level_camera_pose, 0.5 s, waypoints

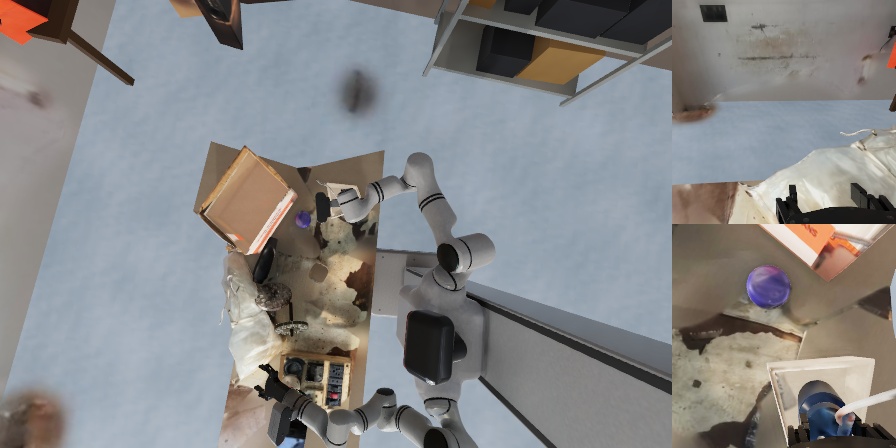R 33 1060 148, -2 99 16, -9 -16 98, 48. L -251 939 -467, -80 59 15, 20 1 98, 64. Camera 1155, 0 100 5, 100 0 0
R508765287498599516491484598048 L437735133420559515520501598064

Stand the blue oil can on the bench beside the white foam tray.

R509765287499599516491484598004
